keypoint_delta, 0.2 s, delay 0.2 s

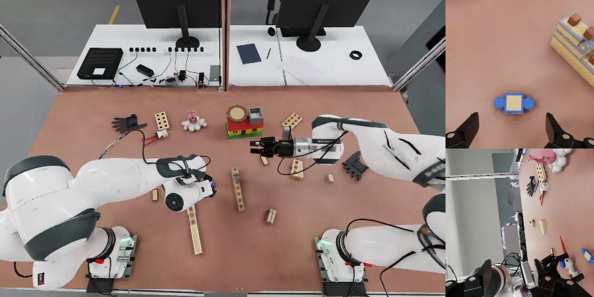R 125 771 386, -98 16 11, 15 98 -11, 57. L -92 991 279, 24 87 43, 87 0 -49, 84. Camera 1046, -1 90 44, 100 1 0

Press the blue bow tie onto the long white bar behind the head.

R500500500500496500501505499 L500496504505498498499498504
